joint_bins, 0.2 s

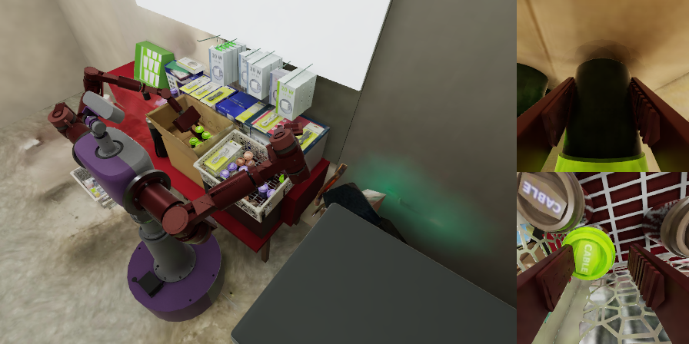R joints 21 66 -37 -74 111 69 -124, 563 -348 101, 8 -7 -99, 26 96 -5, 45. L joints -11 38 32 -98 -130 37 -123, 553 262 39, 14 -62 -77, 97 22 0, 42. Camera -185 -802 1137, 50 41 -76, 63 -77 0

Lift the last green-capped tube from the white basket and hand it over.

128 129 128 127 128 128 130 123 128 128 128 128 128 128 128 97
